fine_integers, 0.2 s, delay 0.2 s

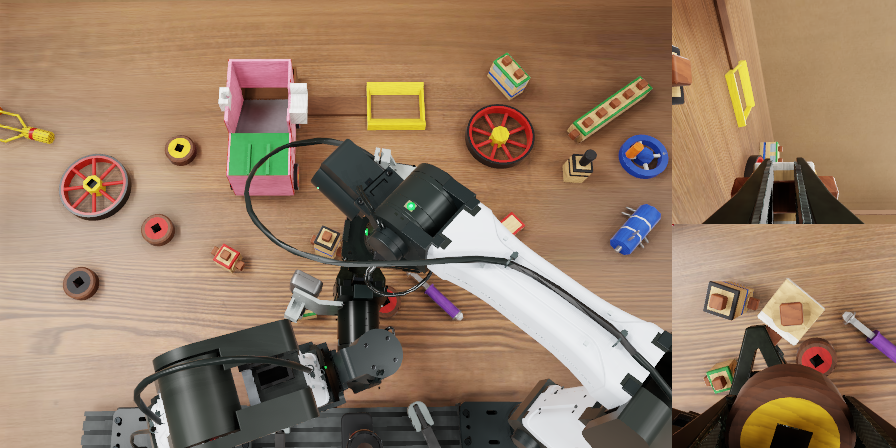R 231 -32 190, 19 5 -98, -15 -98 -8, 51. L 250 -8 120, 100 -3 -8, 8 -9 99, 13. Camera 20 23 905, 32 0 -95, -2 -100 -1
23117,-3190,19011,-30496,2490,-2847,5130,24950,-798,11989,13486,11962,12123,1271

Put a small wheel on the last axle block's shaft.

26060,-3710,17545,-30258,-849,-2753,1066,24950,-800,12005,13492,11953,12107,0
